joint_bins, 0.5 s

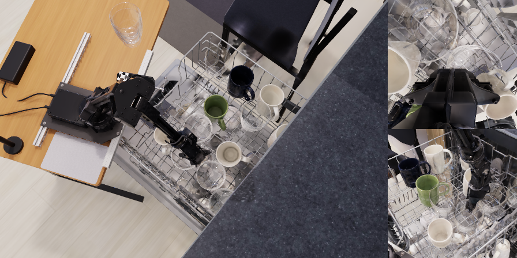R joints -7 31 28 22 30 41, 300 -3 96, 3 19 -98, -92 -38 -11, 27. Camera 366 -236 1118, -9 29 -95, 96 29 0

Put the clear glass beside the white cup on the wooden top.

129 135 125 134 124 127 0
